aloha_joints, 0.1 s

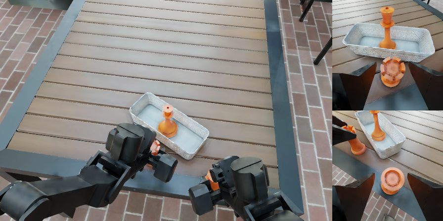R joints 26 84 26 13 0 0, 311 -102 87, 64 31 -70, 43 -90 0, 61. L joints -25 102 40 23 0 0, 385 67 82, 69 -33 -64, -43 -90 0, 60. Camera 74 7 728, 55 4 -83, 7 -100 0
[-0.443, 1.786, 0.694, 0.394, -0.001, 0.004, 0.69, 0.445, 1.462, 0.455, 0.233, 0.000, 0.000, 0.71]

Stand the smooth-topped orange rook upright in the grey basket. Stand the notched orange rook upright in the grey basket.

[-0.443, 1.825, 0.702, 0.426, -0.005, 0.000, 0.70, 0.447, 1.517, 0.448, 0.301, 0.001, 0.003, 0.71]
